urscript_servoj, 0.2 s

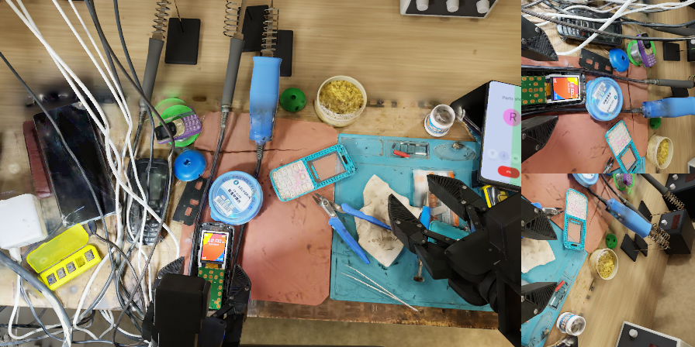R joints 33 -25 -1 -161 -23 67 3, 329 -133 85, 68 40 -61, 50 -86 0, 51. L joints 50 24 -22 -159 23 51 41, 229 121 32, 70 -6 -71, -8 -100 0, 66. Camera 156 51 752, 27 1 -96, 5 -100 0
servoj([0.5677, -0.4434, -0.0199, -2.8169, -0.3965, 1.1677, 0.0589]) # right
rq_move(135) # right
servoj([0.8645, 0.4116, -0.3873, -2.7819, 0.4046, 0.8940, 0.7129]) # left
rq_move(98) # left

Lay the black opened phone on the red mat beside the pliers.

rq_move(133) # right
servoj([0.8611, 0.4186, -0.3927, -2.7429, 0.3922, 0.8558, 0.7010]) # left
rq_move(118) # left
